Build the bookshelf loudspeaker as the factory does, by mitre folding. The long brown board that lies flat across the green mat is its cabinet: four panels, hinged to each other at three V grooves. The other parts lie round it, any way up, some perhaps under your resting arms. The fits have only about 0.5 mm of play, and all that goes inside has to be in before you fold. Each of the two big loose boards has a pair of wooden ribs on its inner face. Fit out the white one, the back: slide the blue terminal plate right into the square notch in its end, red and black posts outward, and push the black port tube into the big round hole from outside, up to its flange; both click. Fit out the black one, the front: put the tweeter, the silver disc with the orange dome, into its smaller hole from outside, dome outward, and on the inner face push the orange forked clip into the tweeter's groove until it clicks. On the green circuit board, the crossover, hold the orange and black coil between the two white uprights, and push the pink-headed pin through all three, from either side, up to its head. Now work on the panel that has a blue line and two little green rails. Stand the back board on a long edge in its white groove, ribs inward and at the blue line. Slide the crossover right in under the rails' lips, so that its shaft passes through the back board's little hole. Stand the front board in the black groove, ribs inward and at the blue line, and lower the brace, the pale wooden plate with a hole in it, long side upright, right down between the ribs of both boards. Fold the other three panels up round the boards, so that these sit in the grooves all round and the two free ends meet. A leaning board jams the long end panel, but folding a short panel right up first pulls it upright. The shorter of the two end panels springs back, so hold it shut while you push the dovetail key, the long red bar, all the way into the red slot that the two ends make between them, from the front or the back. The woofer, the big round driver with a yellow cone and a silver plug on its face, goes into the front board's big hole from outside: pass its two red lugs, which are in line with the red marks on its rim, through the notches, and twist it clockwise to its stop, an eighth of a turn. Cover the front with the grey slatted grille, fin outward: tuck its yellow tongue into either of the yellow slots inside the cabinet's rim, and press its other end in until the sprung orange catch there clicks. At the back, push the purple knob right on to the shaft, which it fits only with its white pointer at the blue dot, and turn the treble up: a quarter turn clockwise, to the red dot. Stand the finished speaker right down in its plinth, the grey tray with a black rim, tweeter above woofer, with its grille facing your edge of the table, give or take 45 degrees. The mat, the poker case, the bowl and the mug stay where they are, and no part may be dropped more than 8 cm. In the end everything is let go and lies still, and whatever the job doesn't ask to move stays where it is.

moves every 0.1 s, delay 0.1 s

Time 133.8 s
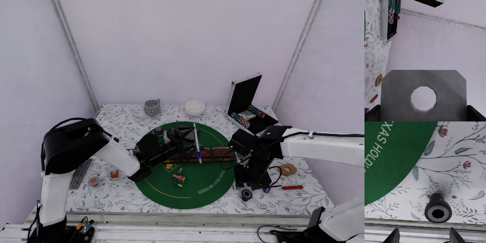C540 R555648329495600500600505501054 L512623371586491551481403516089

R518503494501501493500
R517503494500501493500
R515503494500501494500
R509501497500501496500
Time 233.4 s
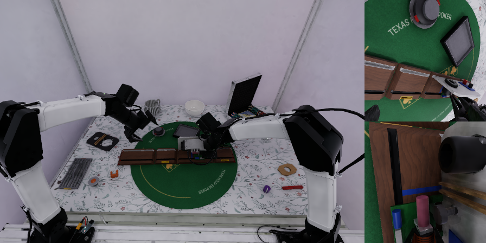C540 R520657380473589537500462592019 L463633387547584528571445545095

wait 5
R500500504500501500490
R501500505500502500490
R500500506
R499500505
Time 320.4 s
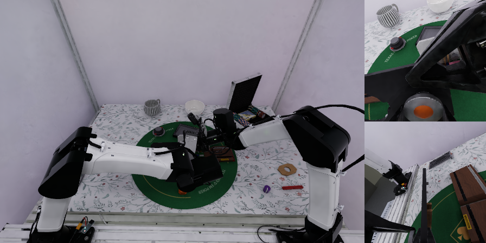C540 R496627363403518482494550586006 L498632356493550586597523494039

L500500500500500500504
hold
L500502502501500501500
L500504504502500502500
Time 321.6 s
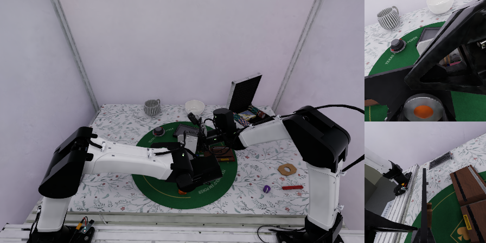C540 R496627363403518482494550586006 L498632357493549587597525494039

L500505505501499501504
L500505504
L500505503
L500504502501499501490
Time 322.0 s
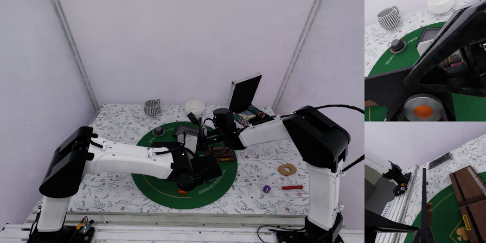C540 R496627363403518483494550587006 L498633358492549587597525494039

L500503500501500501504
L500502499
hold
L500501499500500500490
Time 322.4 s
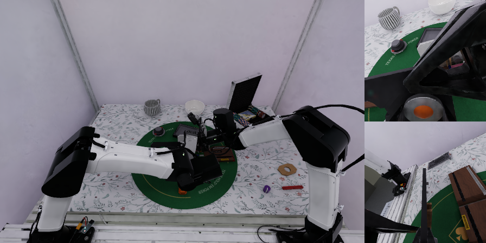C540 R496627363403519483495550587006 L498633358492548587597526495039

hold
L500501499500500500504
L500501499500500500514
L500501499500500500512
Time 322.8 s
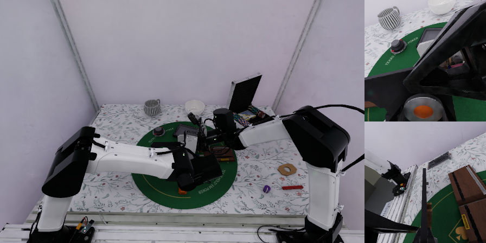C540 R496628363403519483495550586006 L498633359492548587597526495041

L500501499500500500509
R499498498
R499498498
R499498498
R499498498
R499498498
R499499498
R499499498
R499499498
R500499498
R500499499
R499499498
R499499499
R500499499
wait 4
R501496498494501498495 L501495491
R503494496487503496495 L503491481
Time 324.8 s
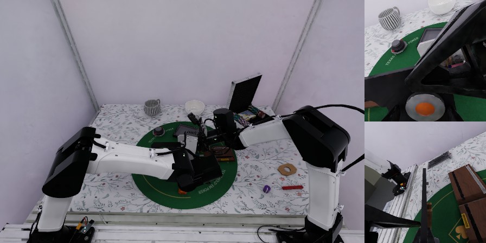C540 R496628363403519483495551586006 L498633358492548587596526495051

R504492495480505494495 L504485473500501500500
R505490495477507492495 L505478470500502500500
R507490498476510491495 L505469468501506503500
R508492499475511490495 L503464468502510507500
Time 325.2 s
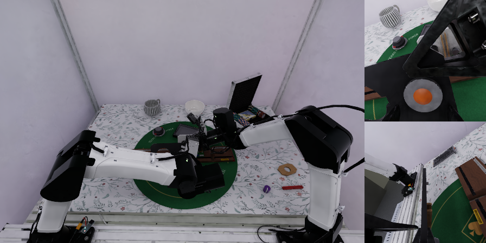C540 R497625360404519479497565576006 L499632350492549587595529492051

R509497500474512489495 L501462473504514511500
R509502500473512488495 L499457478505517513500
R510506499472513487495 L498454482507518514500
R510508499472513487495 L497456483507519515500
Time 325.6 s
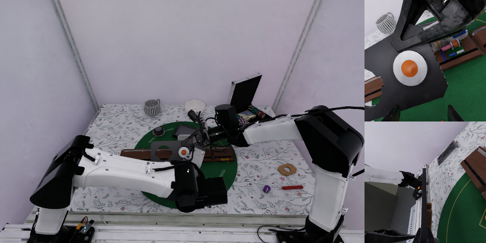C540 R497621359404519479503579562006 L500629342497548588590540481051

R510510499472514486495 L500461484508520515500
R510510500473514486495 L502467483509520515500
R510512501473515486495 L504469481509520515500
R511513501473515486495 L505469481510520514500
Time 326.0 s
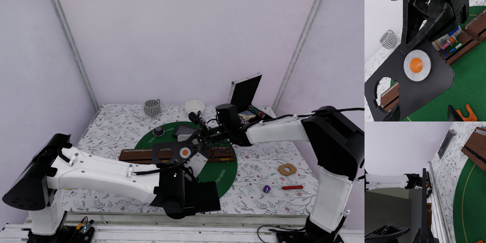C540 R499620356405522479512591540006 L498624337505545589576557467051

R511515501473516486495 L505471482510519513500
R511515501473516486495 L504473482511518513500
R510516501474516486495 L505475483511518513500
R510516502474516486495 L506477483512518513500
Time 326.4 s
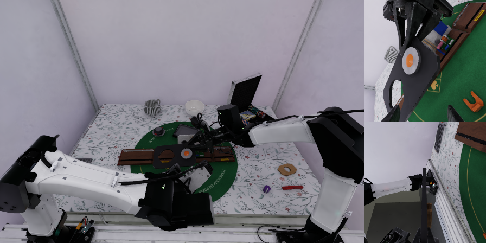C540 R500621354405524479521596516006 L498622332514541590556571459051

R510517502474516486495 L507483495511515511500
R511518502474516486495 L510485506510512507500
R510517503481514488495 L511483510507508502500
R510517503483513488495 L512481515505504497500
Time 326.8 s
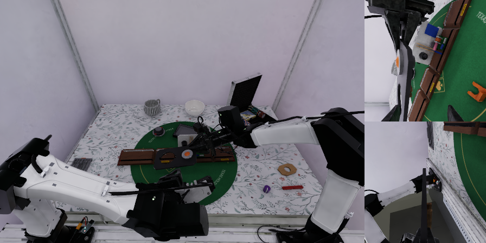C540 R502622353406527480530595490006 L498625329522538590534584457051

R509517503484513489495 L512478516504502494500
R509517503484513489495 L510480516503501492500
R509516503488512490495 L508481512502501493500
R508515503490511491495 L508481510501501492500
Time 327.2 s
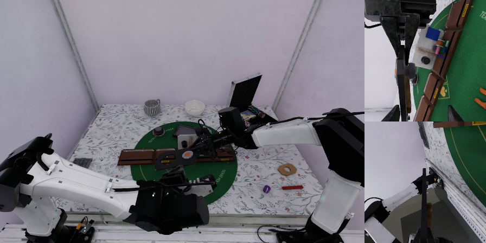C540 R503624352406530481534591475006 L500625333522535591532585459051

R508514503491510492495 L508481510500501492500
R508515503491511491495 L508483510500501492500
R509516504490511491495 L507485510500501493500
R509516504490511491495 L508486510499501493500
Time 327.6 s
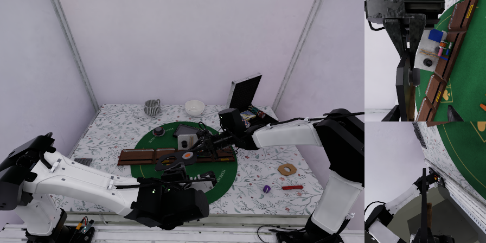C540 R503625351407530481535587467006 L500625336522534592533586460051

R508515504493510492495 L508486507499502493500
R508514505495509492495 L508486505499502493500
R507513505497508493495 L507486502499502493500
R507512506499508494495 L507486501499502493500
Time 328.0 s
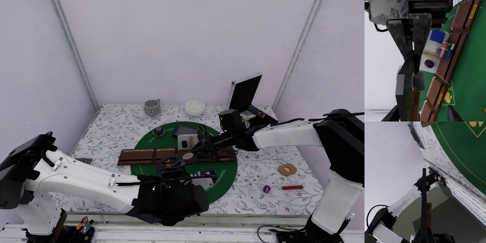C540 R503626351407531480536585461006 L501625337522533592534586461051

R507511506500508494495 L506486501499502494500
R507511506500508494495 L506487501499502494500
R506510506500507495495 L505487501499501494500
R504508506500505496495 L503488501499501495500
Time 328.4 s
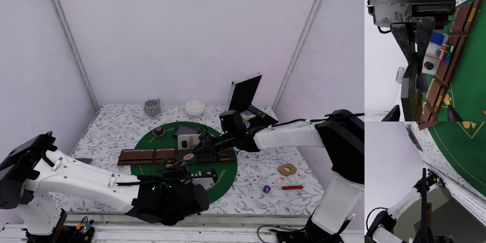C540 R504627351407534484537583459006 L502624338524533591535585460051

R503506505500503497495 L502490501499500496500
R502504504 L501494500
R501502503 L501497500
R501500502
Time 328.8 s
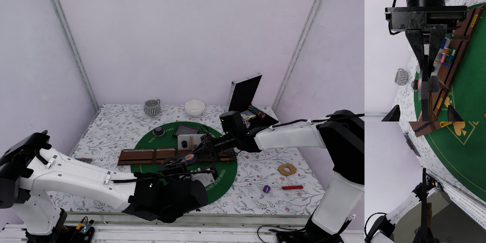C540 R505629352408536486539582457006 L502621338525533591537583459051

hold
hold
hold
hold
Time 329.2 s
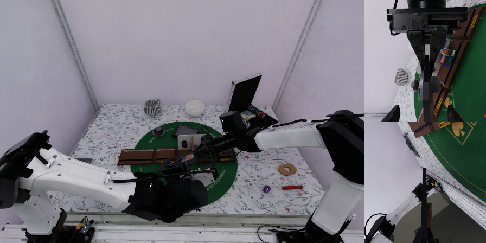C540 R505629352408537486539582457006 L502621338526533591538583459051

hold
L499503500
L499502500
L500502500
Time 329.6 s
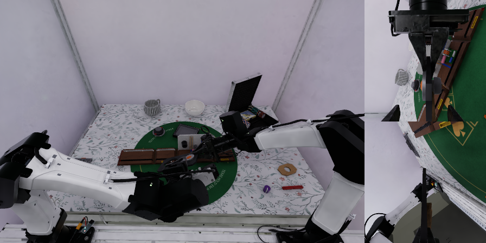C540 R505629352408537486539582458006 L502621338525533591538583459051

hold
hold
hold
hold
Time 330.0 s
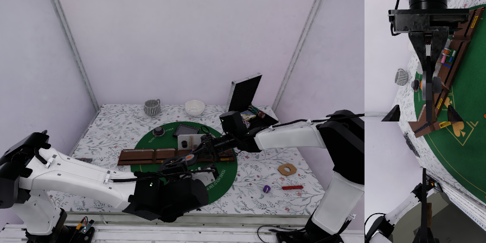C540 R505629351408536486539582458006 L502621338525533591538583459051

hold
hold
hold
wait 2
L502504504500500500486
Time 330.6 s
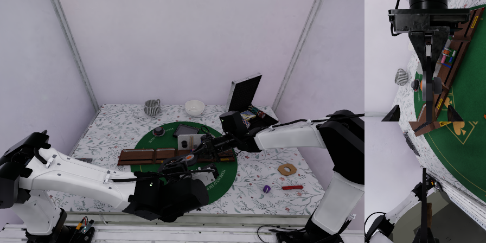C540 R505628351408536485539582458006 L502621338525533591538583459051

L503505507500500500486
L503505507500500500491
L504506508
L505505507
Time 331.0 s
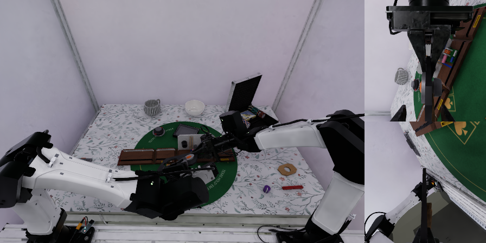C540 R505628351408536485539582459006 L502621339524533591539583459037

L505506507
L505507508
L505507508
L504507506
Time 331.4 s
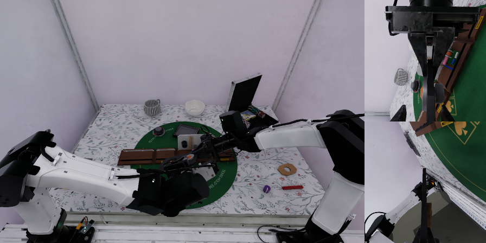C540 R505628351408536485539582459006 L503622342524533591540582460037

L503507503
L502506501
L502506500
L501506500
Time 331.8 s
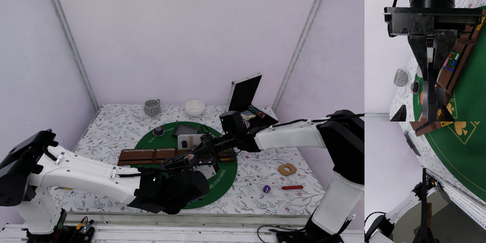C540 R505628351408536485539582459006 L504622343524533591540582459037

L501506500
L500506500
L499506500
L498506500
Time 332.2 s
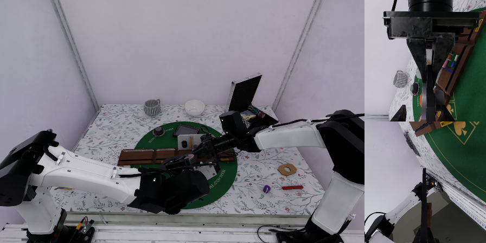C540 R505628351408536485539582458006 L504622343526533591539582459037

L499503500
hold
hold
hold
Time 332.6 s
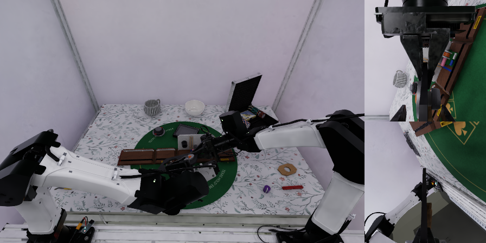C540 R505628351408536485539582458006 L504623343525533591538583459037

L500499500500500500463
L500499500500500500463
L500499500500500500480
L500500500500500500491
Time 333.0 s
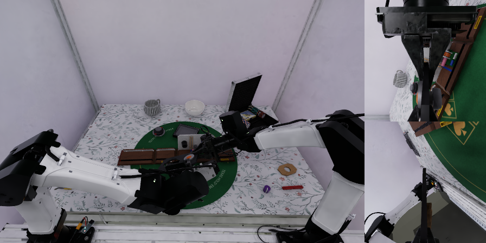C540 R505628351408536485539582458006 L504623343525533591538583459010

L500500500500500500490
L500500500500500500490
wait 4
R499500500500501500517
R499500500500501500517
R500500500500501500516
R501501500
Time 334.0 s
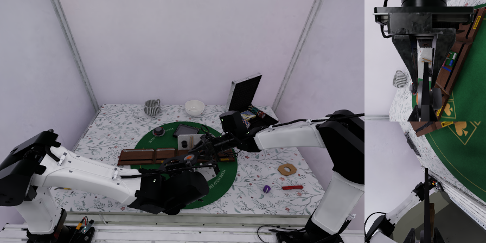C540 R505628352408535486538583458022 L504624343526534591538583458011

R501502500
R501502499
R501502500
R501502500
R501502500
R501502500
R501502500
R501502500
R501502500
R501502499
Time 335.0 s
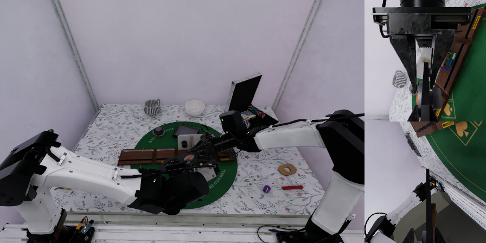C540 R505628352408536486538583458022 L504624343526534591538583458010

R501501499
R501501499
R501501499
R501501499
R501501498
R501501499
R501501498
R501501499
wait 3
R510497501501500500512
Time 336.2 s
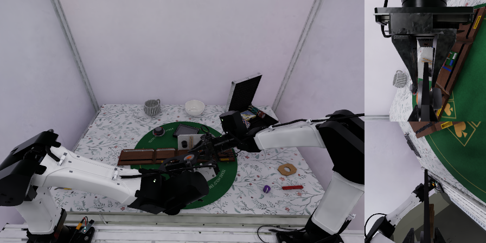C540 R505628352408536486538582458022 L504623343525534591538583459010

R519494504501500500512
R527490505501499500508
R532486505
R536484499501497496500 L489500502496498500490
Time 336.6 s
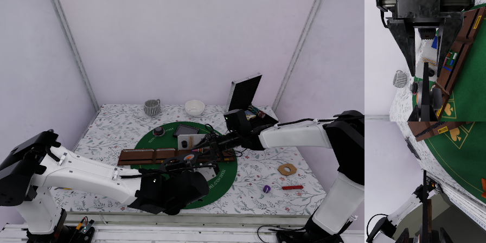C540 R510627354408537489538582457034 L504623343525533591538583459010

R539482493500496491500 L477500504492496500490
R529484491500495492500 L477500503492496500490
R523484489500495489500 L467497504488494498490
R520490485499495486500 L462496503485494497490
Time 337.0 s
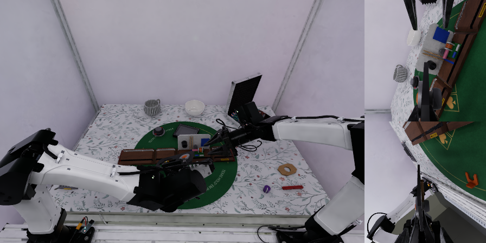C540 R521622354411545489545578457034 L498624345520537591538582458010

R517495486498496485500 L464498501484494497491
R515496486501496483500 L459500502482493497490
R512499484502496481500 L456503500480492497490
R509501486502496483500 L462505498482493497490
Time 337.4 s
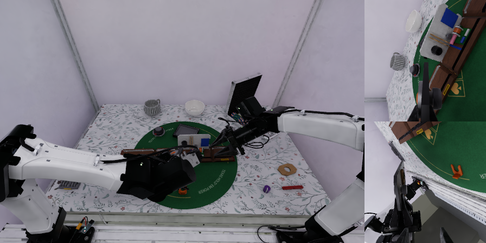C540 R526622350419558486557570457034 L488622348513548587544576452010

R505504485503495482500 L458504498481492496490
R503507483504494480500 L455506497479491496490
R501505487504495483500 L463507496481492497490
R498508488505494482500 L460506496480491496490
